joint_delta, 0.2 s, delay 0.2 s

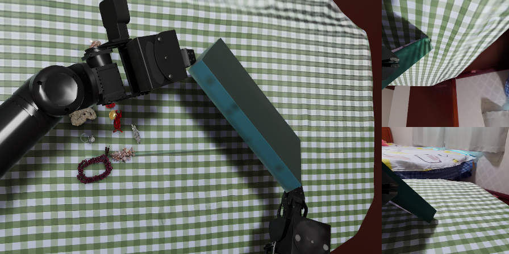R joints 65 -21 28 -134 -93 -53 5, 185 -281 134, 87 -33 -38, -38 4 -92, 0. L joints -35 37 -61 -87 128 27 13, 467 -29 137, 32 -83 -45, 6 -46 89, 0. Camera 300 204 867, 3 -31 -95, 0 -95 31

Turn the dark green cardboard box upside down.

R509492519462482516458500 L502503488474547525578500
